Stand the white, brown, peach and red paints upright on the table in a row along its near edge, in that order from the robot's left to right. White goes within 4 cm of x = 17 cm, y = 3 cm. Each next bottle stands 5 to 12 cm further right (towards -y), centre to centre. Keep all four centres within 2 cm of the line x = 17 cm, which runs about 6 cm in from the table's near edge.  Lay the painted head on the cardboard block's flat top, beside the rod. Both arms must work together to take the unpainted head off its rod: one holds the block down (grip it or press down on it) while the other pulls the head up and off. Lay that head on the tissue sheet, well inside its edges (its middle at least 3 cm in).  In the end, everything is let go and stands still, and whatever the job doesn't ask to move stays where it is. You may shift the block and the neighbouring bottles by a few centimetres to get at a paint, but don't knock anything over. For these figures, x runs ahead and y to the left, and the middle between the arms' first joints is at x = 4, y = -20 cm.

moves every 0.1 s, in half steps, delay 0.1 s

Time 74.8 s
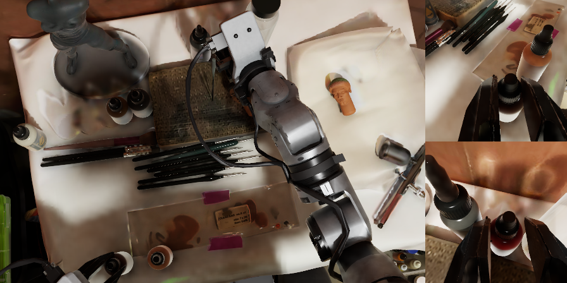C581 R505701322463556574589499545029e543673248 L469700236563547562570500429019e465670167

hold
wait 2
R500500500500500500471 L498500500500500500520
R500500500500500500471 L500500500500500500520
R500500500500500500481 L500500500500500500515
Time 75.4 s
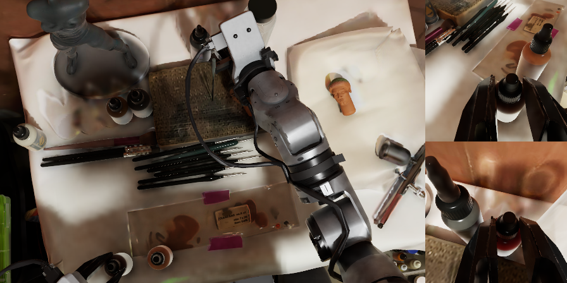C581 R505701322463555574589499545020e543673248 L468700235563547562570500429036e465670167

R500500500500500500482
R500500500500500500482
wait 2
R500478500 L492486492
R500458500 L483470484
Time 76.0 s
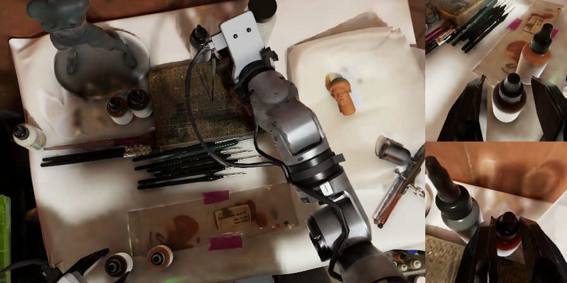C581 R505700322463556574589499545020e543673248 L468699235563547562570500429038e464669167

R503436497 L465454491500492500500
R508426494 L452446505502484500500
R515422479 L437464540500470500500
R523422466 L427482571500458500500e463506526
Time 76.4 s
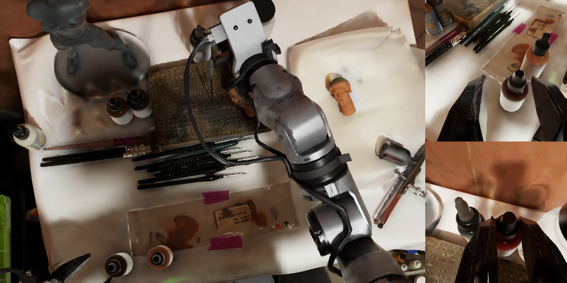C581 R505688321463555574589499545020e543672249 L461692236558547567576500434038e461668167

R532434446501494502490 L420496592500450500500
R539450433503488503490 L415504595499444498500
R544476412505476503490 L415510595497444497500
R542494397505466505490 L416512591495444497500
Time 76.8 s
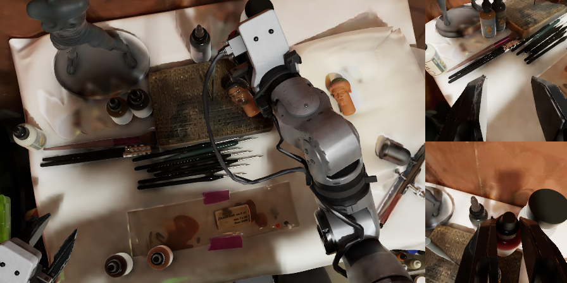C581 R512678310457553573586499551020e549674247 L447690253534546582592501461038e455671175

R521506380505452505490 L422512582494450499500
R497510368505442505490 L429514573494454499500
R473520364501436502490 L440512560494462499500
R459524364500434502490 L449510549494468499500
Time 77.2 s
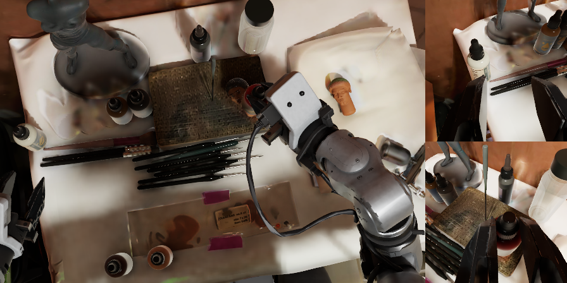C581 R514681288436551557566499575020e563678238 L435691268511546588599499488038e451675186

R452528367498434501490 L463508534496478501500
R454532367496436499490e568482459 L471506526497484503500
R454532369496440499490e555478470 L482502514499490504500
R454536367496442499490 L488498507499494504500
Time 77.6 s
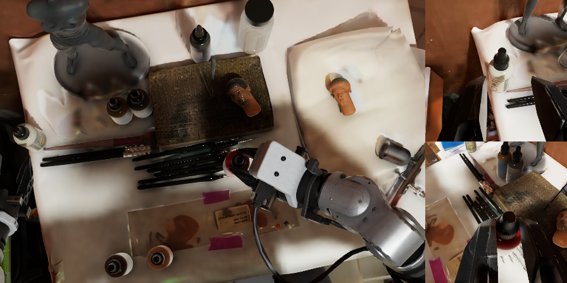C581 R506686265420553527531499595020e574677230 L430693272503547588600498498038e449677192

R457534380496450501490 L493496504
R466532393497456497490 L495494505
R475534418497468497490 L494492507
R483538436497476497490 L494492507
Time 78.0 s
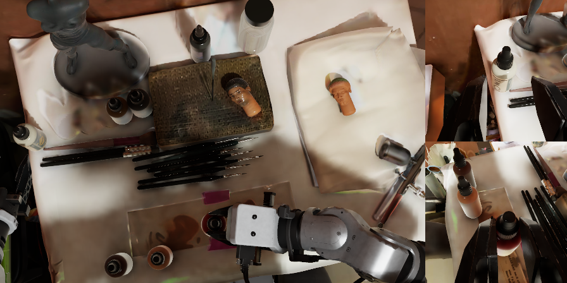C581 R499691245416554502502500600020e578675229 L430693272502548588600498499038e449677193

R491542463499488498490 L495492505
R497546479499494498490 L495492505
R502542490 L495492505
R505536497 L495494505
